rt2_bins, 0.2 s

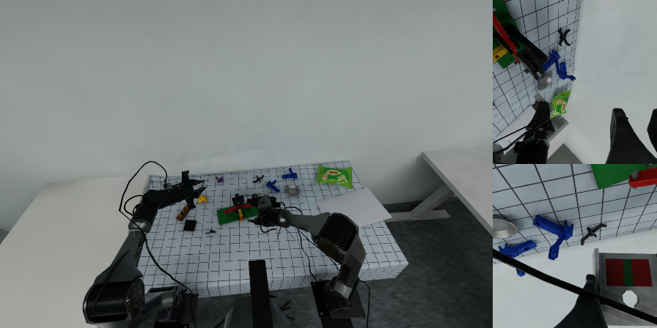R 373 -65 185, 74 1 -67, 14 98 16, 55. L 359 186 336, 67 -53 -52, 66 11 74, 22. Camera -113 7 984, 66 -1 -75, -5 -100 -3

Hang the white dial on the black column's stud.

0 123 145 121 121 126 144 217 128 128 128 128 128 128 200
